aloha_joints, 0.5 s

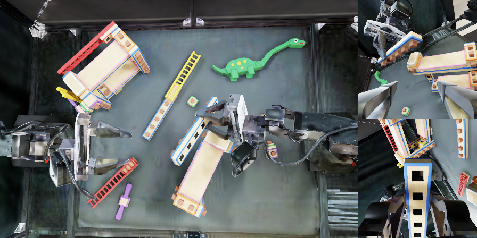R joints -9 -17 36 28 2 -88, 55 -18 273, 10 92 -37, -55 -26 -80, 30. L joints -5 -50 51 8 17 17, -16 160 307, -5 -95 -31, -90 18 -40, 54. Camera -6 5 862, 10 6 -99, 0 -100 -6
[-0.082, -0.876, 0.898, 0.133, 0.295, 0.292, 0.88, -0.152, -0.301, 0.624, 0.497, 0.043, -1.529, 0.49]

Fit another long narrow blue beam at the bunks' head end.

[-0.139, -0.767, 0.918, 0.195, 0.050, 0.392, 0.89, 0.067, -0.250, 0.644, 0.495, -0.273, -1.492, 0.00]
